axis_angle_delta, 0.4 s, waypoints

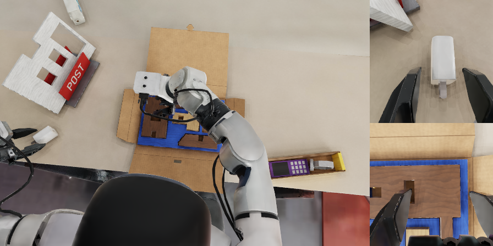R 316 96 37, -5 44 -89, 100 9 -1, 63. L 165 380 34, 57 -50 -65, -66 -75 0, 42. Camera 83 -21 684, 29 6 -96, 19 -98 0

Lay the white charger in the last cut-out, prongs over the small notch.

right position: 0.4 -2.0 3.5; rotation: 0.54 0.64 -0.55 11.3; gripper: 6.3
left position: 0.1 -0.3 -0.5; rotation: -0.61 0.30 0.73 0.4; gripper: 2.1
